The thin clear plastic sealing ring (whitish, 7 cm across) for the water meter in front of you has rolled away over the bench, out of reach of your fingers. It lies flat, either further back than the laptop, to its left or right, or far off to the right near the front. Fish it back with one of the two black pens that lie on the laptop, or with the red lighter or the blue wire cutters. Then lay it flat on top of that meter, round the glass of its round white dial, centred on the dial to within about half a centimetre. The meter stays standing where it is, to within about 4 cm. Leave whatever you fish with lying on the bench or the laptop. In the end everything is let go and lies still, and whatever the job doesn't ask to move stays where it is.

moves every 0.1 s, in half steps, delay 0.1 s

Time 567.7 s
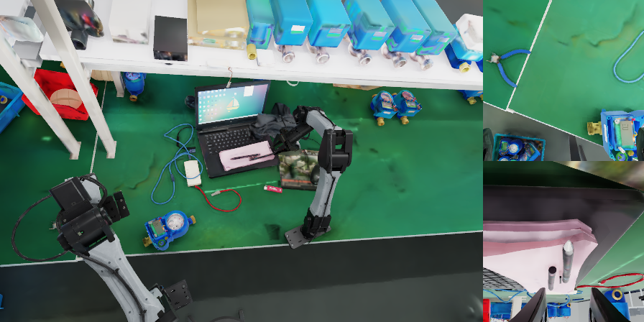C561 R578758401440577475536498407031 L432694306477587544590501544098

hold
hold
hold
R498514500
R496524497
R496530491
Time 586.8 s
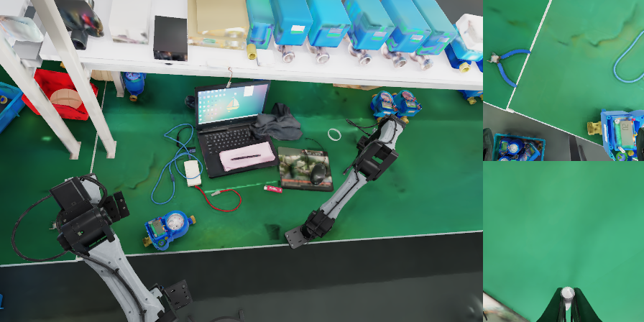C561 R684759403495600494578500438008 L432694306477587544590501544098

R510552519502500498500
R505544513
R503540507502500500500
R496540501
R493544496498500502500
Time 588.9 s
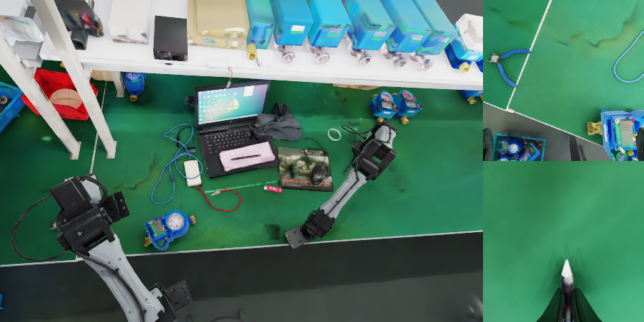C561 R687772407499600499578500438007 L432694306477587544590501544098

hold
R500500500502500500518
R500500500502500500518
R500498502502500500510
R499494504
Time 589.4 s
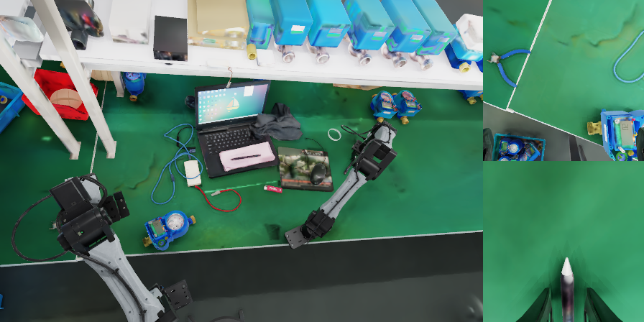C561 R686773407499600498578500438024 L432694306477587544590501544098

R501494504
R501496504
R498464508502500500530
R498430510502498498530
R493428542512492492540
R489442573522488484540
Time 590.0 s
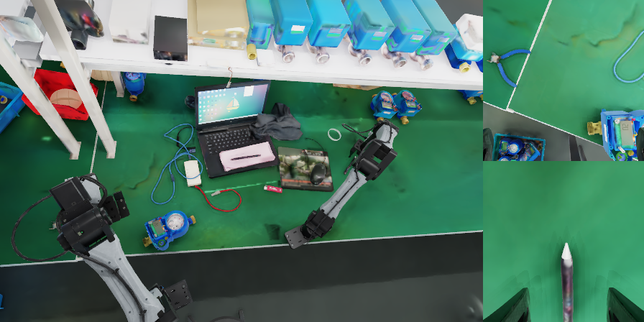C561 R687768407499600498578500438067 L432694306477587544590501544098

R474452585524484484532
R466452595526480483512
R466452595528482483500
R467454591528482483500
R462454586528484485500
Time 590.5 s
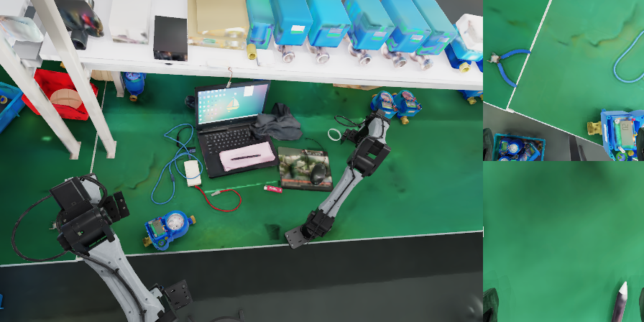C561 R680767424507599511585500448098 L432694306477587544590501544098

R459456577525484487500
R460458563521486488500
R465462550518488492500
R477460532513492495500
R482458527513494495500
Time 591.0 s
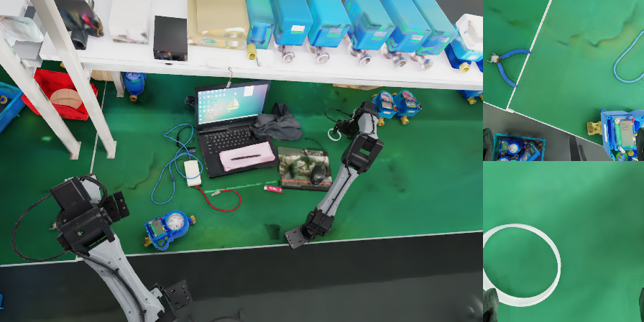C561 R674766436511597523589500455098 L432694306477587544590501544098

R482458527513494495500
R478460528513494495500
R476460526511494494500
R481458525511494494500
R483456523511494494500
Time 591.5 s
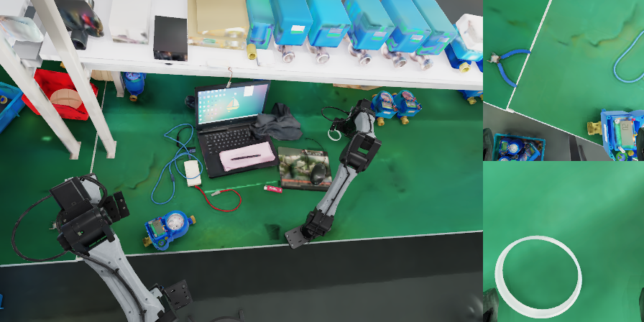C561 R671766440512596527591500458098 L432694306477587544590501544098

R485458523513494495500
R483458523513494497500
R485458515509496496500
R489456512509496496500
R492456511509498496500
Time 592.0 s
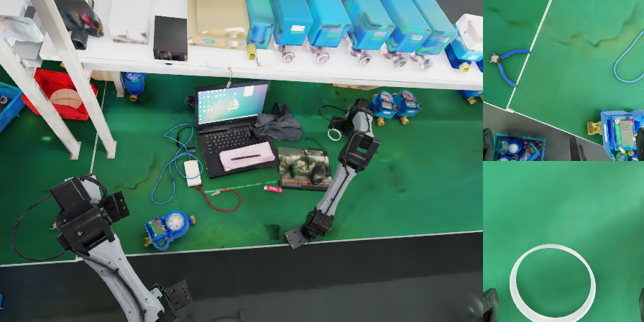C561 R670767442513595529591500459098 L432694306477587544590501544098

R494458509509498498500
R494456509509498498500
R494456509509498498500
R494460509507498497500
R494474507
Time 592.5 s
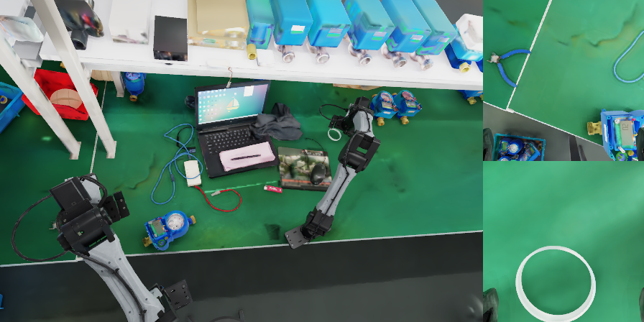C561 R670762443514594532591500460098 L432694306477587544590501544098

R495492503
hold
hold
hold
hold
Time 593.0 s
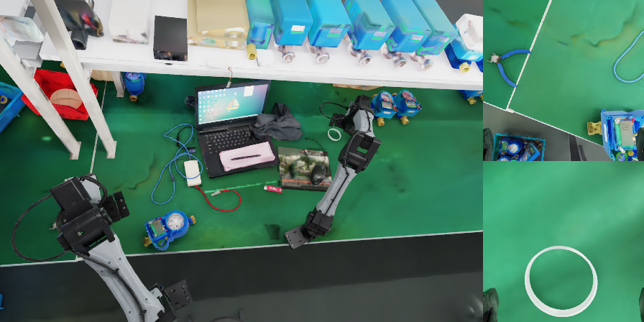C561 R669761443514594532592500460098 L432694306477587544590501544098

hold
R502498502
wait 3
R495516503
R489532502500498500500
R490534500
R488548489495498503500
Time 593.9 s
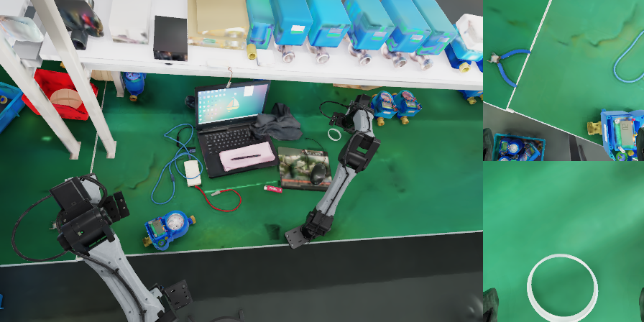C561 R669762445515593535592500461098 L432694306477587544590501544098

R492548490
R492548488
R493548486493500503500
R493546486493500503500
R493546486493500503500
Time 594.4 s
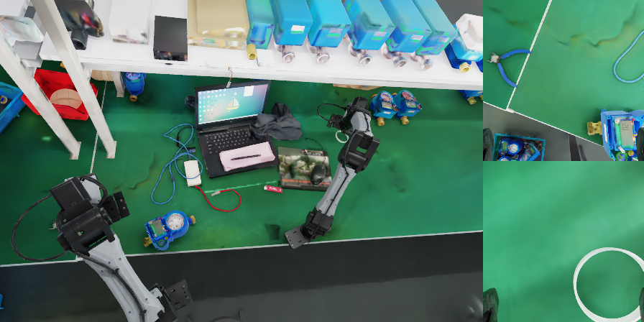C561 R669765445515592536592501461098 L432694306477587544590501544098

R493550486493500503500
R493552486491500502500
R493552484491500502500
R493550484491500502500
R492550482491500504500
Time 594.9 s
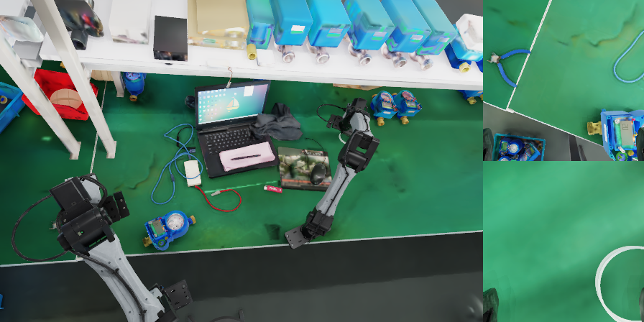C561 R669766445515592537592501461098 L432694306477587544590501544098

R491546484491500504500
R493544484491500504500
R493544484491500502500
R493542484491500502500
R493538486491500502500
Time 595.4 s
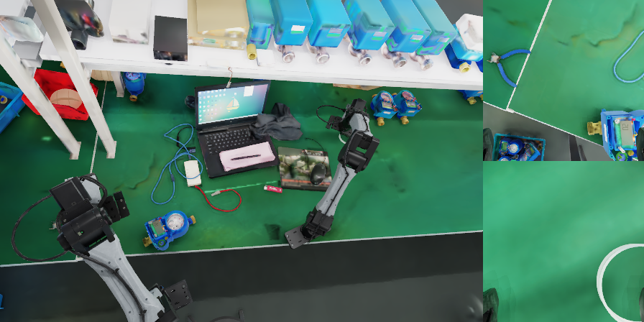C561 R668768444515592536592501461098 L432694306477587544590501544098

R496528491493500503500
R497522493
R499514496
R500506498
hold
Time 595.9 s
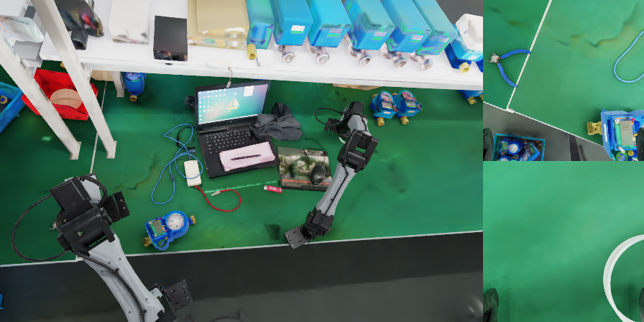C561 R668772443513593533592501461098 L432694306477587544590501544098

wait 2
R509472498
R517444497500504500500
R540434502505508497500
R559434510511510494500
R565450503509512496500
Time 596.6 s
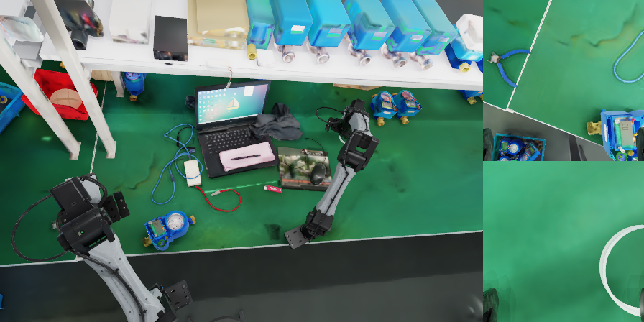C561 R668767442513594531592501460098 L432694306477587544590501544098

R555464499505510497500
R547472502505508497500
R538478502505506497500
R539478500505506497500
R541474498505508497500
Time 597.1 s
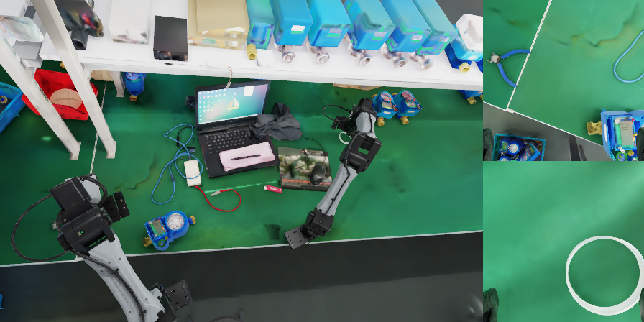C561 R675765441514594530590501456098 L432694306477587544590501544098

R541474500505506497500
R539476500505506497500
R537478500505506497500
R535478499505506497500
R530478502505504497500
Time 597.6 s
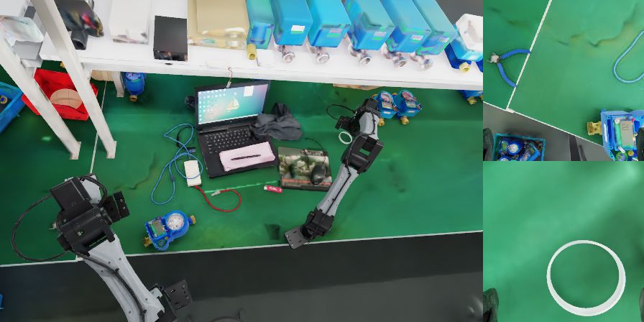C561 R679763441515594530589501454098 L432694306477587544590501544098

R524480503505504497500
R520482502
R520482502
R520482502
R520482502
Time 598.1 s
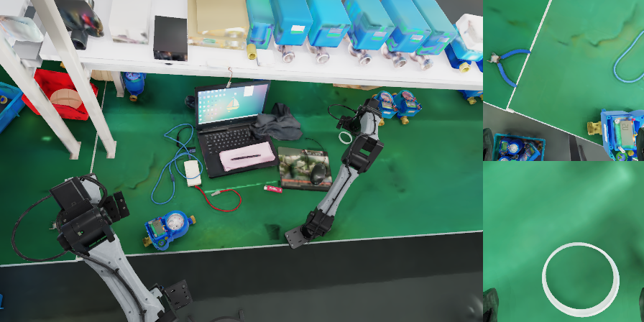C561 R680763441516594530588501453098 L432694306477587544590501544098

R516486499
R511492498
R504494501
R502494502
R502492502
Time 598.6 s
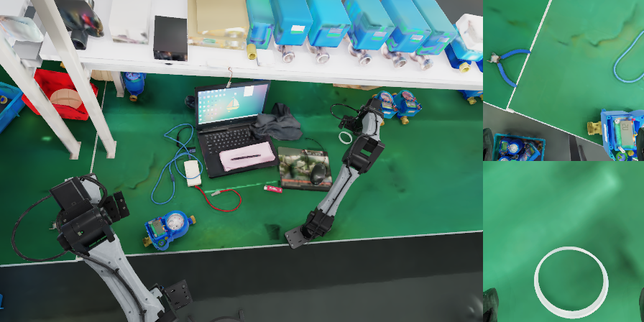C561 R682762441516594531588501452098 L432694306477587544590501544098

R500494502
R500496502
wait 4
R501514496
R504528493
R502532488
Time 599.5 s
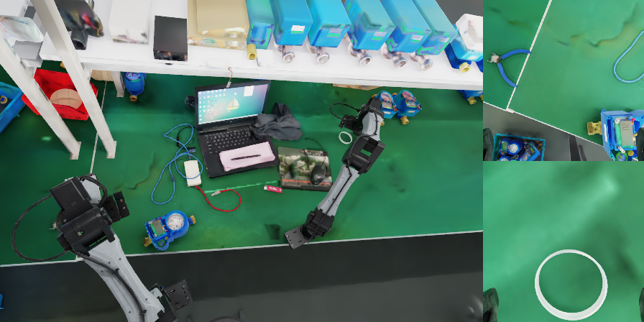C561 R683762442518593533588501452098 L432694306477587544590501544098

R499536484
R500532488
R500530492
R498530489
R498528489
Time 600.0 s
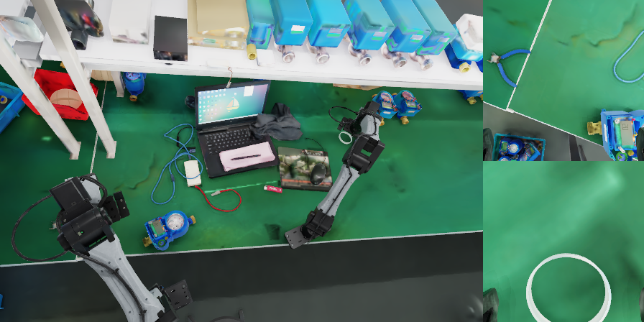C561 R683766441518593533588501452098 L432694306477587544590501544098

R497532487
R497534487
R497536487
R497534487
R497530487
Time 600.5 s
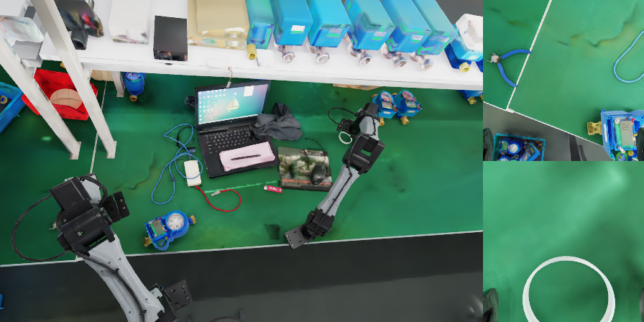C561 R683769441518593533588501452098 L432694306477587544590501544098

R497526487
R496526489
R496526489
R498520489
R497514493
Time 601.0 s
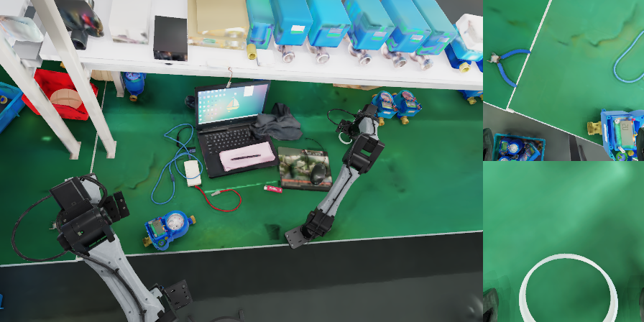C561 R683771440517593532587501452098 L432694306477587544590501544098

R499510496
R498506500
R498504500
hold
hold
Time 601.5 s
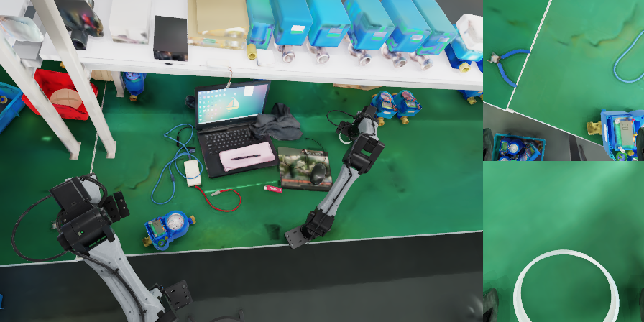C561 R683772440517593531588500452098 L432694306477587544590501544098

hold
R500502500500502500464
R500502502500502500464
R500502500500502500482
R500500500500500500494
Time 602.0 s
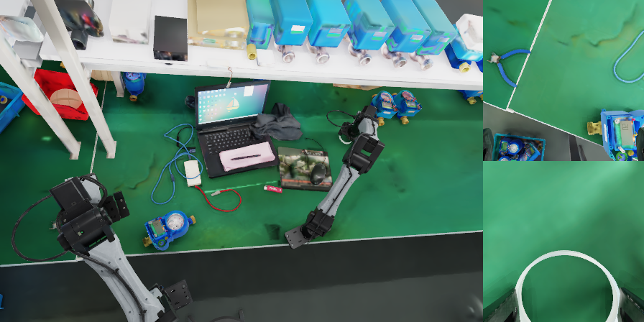C561 R683772440517593531588500452068 L432694306477587544590501544098

R500498500500500500494
R500498500500500500494
R500498500500500500504
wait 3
R496466499
R493432496
R464402486502494498500
R439374481509488496500
R416350472511484494500
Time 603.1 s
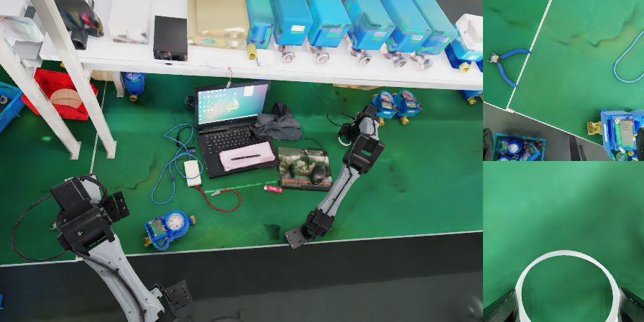C561 R679769434514596526588500452068 L433694306477587544590501544098

R431372488514484493500
R424384484511482494500
R413400466507480497500
R395392456504476499500
R397384464511474498500
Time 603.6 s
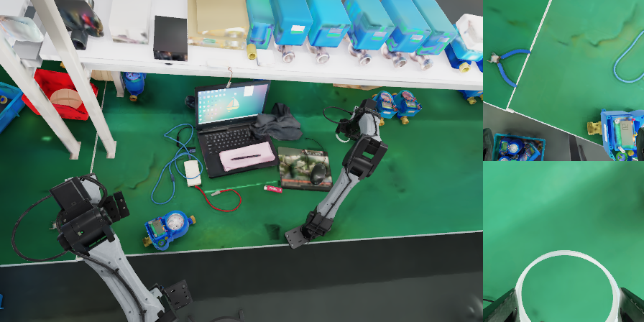C561 R663751427512595528592500462068 L433694306477587544590501544098

R408390471513476497500
R415416466511478498500
R414436462506478499500
R414444460506476499500
R412452459506474499500
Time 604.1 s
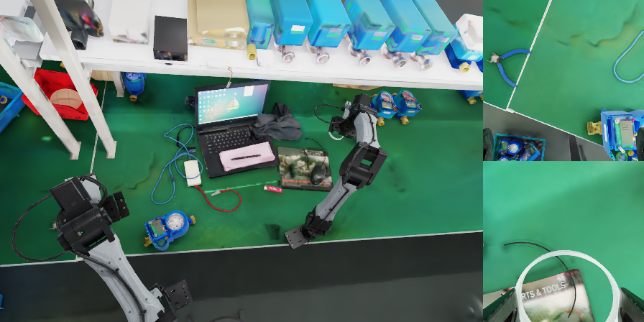C561 R647738420508594532597500474068 L433694306477587544590501544098

R410458459508474500500
R411464457506474499500
R411468457508472502500
R412470459508472502500
R414470460508472502500
